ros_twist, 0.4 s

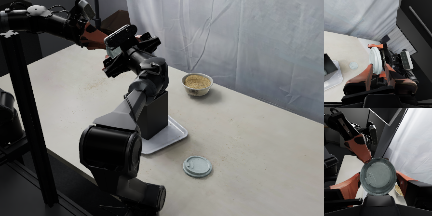R 211 -49 370, 44 88 -16, 85 -36 38, 90. L 189 -8 388, 30 -94 -16, -60 -31 74, 29. Camera -454 -725 834, 63 52 -57, 63 -78 -1

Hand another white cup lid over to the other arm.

right_twist: {linear: {x: 0.001, y: -0.001, z: -0.002}, angular: {x: 0.00, y: 0.00, z: 0.00}}
right_gripper: {position: 0.087}
left_twist: {linear: {x: 0.001, y: 0.000, z: 0.000}, angular: {x: 0.00, y: 0.00, z: 0.00}}
left_gripper: {position: 0.019}
